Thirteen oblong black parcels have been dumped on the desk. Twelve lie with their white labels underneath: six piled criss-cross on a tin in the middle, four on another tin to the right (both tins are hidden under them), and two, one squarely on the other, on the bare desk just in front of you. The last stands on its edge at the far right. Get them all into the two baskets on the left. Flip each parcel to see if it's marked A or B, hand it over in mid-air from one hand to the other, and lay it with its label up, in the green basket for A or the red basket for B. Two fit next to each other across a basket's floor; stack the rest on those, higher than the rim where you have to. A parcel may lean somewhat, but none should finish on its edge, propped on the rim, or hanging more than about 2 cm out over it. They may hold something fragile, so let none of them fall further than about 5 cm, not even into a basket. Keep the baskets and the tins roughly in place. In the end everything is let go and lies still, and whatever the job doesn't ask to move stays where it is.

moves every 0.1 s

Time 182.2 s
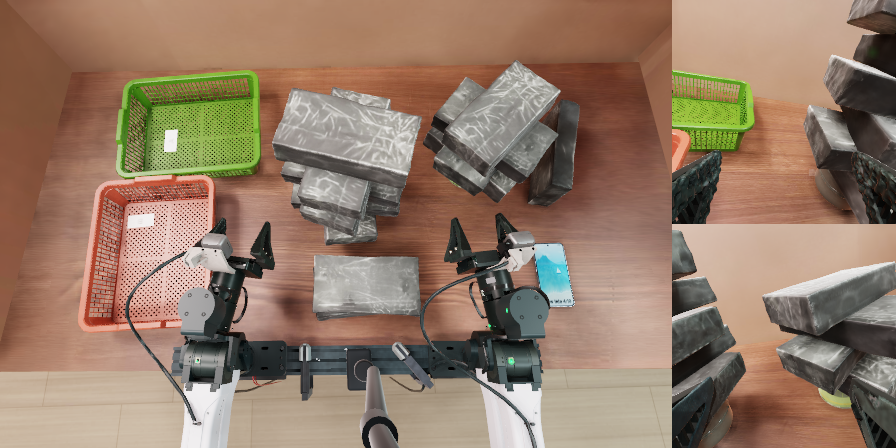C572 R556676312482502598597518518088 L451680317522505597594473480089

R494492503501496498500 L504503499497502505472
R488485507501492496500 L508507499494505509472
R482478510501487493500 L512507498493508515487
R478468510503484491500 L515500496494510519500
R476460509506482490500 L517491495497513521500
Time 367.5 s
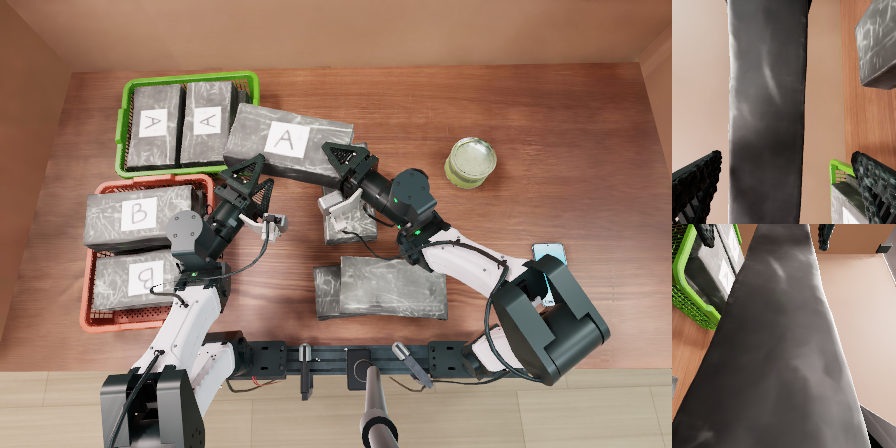C572 R488668341425503566495400499048 L464671339555506584500600492088

L507485517503499500500
L505482516504498500500
L505482515504498500500
L504483512504499500500
L504483513504499500500
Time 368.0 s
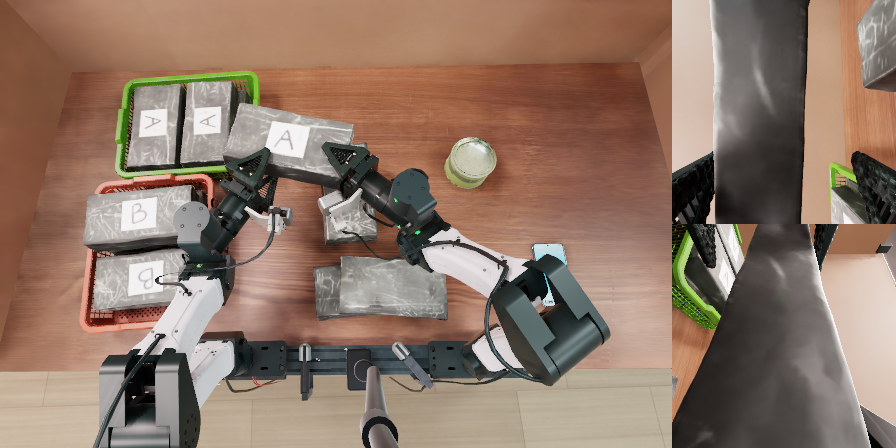C572 R488668341425503566495400499048 L466671342554507584500600492088

L505482513504499499500
L506482513504499499500
L504483511504499499460
L503484509503499499460
L503486507502499499460
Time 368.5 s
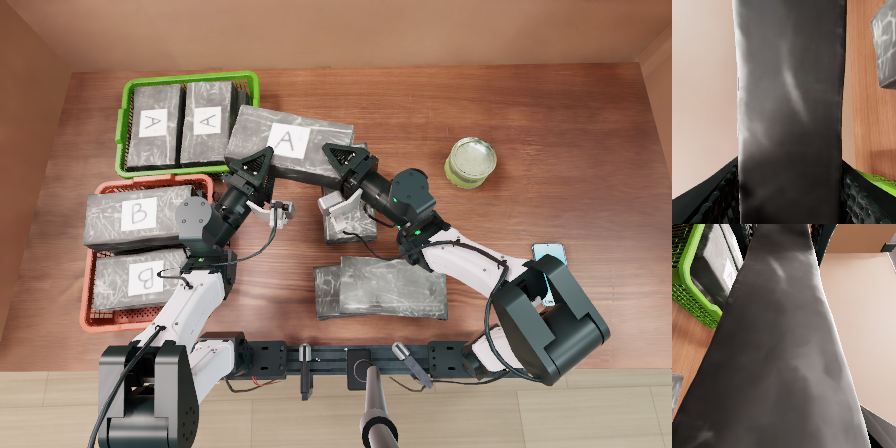C572 R488669341425505566494400500048 L467668344554504584500600496048

R500497500 L502492506500499499460
R500497500 L502493505500499499460
R499497500 L502493505500499499460
L502495505499499499460
R498500499 L501497504
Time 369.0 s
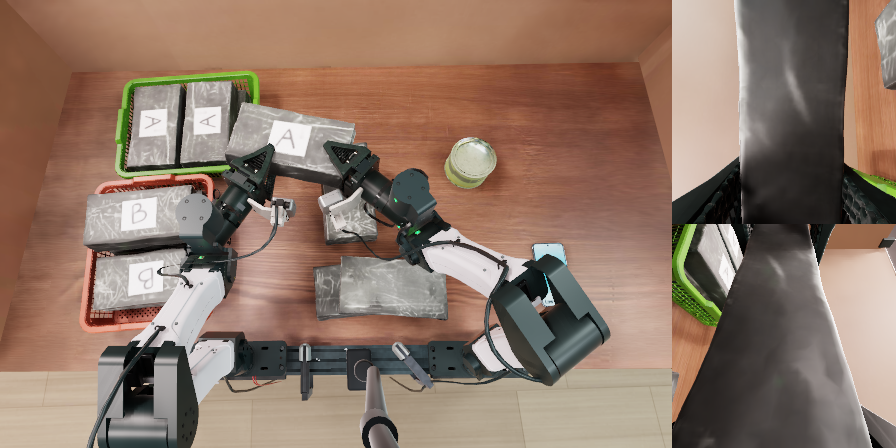C572 R489668342427503568495400499047 L468667345554504584499600496047

R498500498 L500497503
R497501497 L499498502
R497501497 L499498502
R496501497 L499498502
R496501496 L499498501
R497501497 L499499501
R497501497 L499498501
R497501497 L499499501
R497501497 L499498501
R497501497 L499499501
R497501497 L499498501
R497501497 L499499501
R497501497500498500540 L499499501
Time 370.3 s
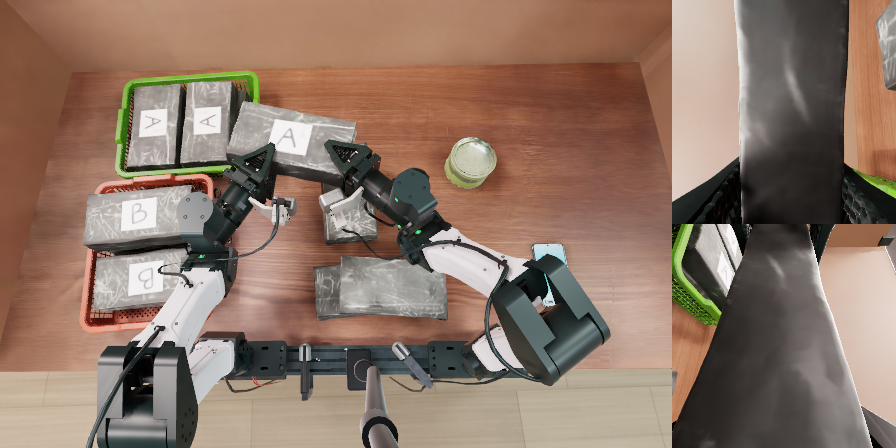C572 R489667342426503567496400499052 L468667345554504584500600495047

R497501497500498500540 L499499501
R499502499499499500532
R509505511498507499500 L503494497504502502490
R512504515498510499500 L504493496505503503490
R512504515498510499500 L504494496505503503490
